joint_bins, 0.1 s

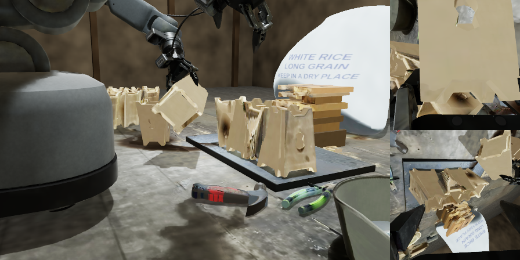R joints 1 -17 -80 121 -96 15 24, 259 -273 340, 36 62 -69, -36 78 51, 99. L joints 31 -30 45 -99 31 -29 24, 302 74 197, -1 -71 -70, -47 62 -63, 78. Camera -80 -835 298, 40 89 -21, 91 -41 0

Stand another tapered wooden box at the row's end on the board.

128 128 128 128 128 128 128 250 127 130 127 129 144 120 118 94
